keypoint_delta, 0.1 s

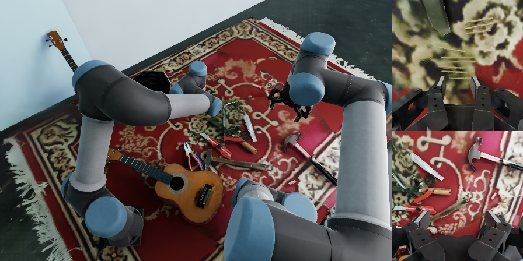R 309 650 474, 1 100 -4, 77 -3 -64, 85. L -8 940 728, -2 100 2, -86 0 -50, 38. Camera 968, -2 85 53, 100 2 0

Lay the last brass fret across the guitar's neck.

L498488496532500518467500480
